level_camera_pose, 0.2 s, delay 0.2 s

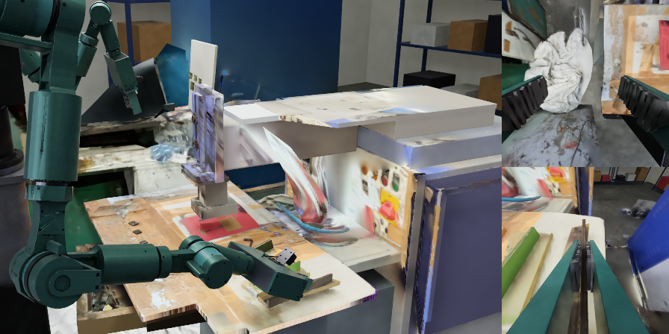R 109 602 1002, 70 51 50, 59 0 -81, 7. L -364 393 1684, 22 97 12, 44 2 -90, 80. Camera 651, 0 33 94, 100 0 0
R527651501570551550559500419007 L409598671522597512544502410080

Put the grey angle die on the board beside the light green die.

R528654501570550551559500419000 L409599671
